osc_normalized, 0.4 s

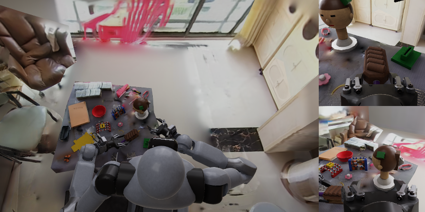R 410 80 181, 62 66 -42, 73 -69 -1, 79. L 335 250 52, 55 -63 -55, -75 -66 0, 58. Camera -130 -1 1291, 52 3 -86, 8 -100 1

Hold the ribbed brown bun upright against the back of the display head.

[0.000, 0.000, 0.000, 0.000, 0.000, 0.000, -0.77, 0.005, 0.024, 0.002, 0.024, 0.010, -0.013, 0.00]
